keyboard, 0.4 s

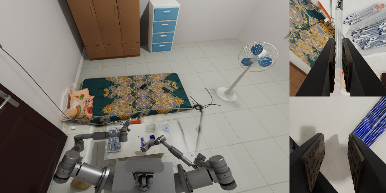R -4 1438 409, -47 88 9, 64 28 71, 24. L -185 1192 532, -11 88 46, -51 35 -79, 7. Camera 1498, 1 79 62, 100 -1 0

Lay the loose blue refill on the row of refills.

R> d15 r15 w5 i8 q9 j8 x1 L> x3
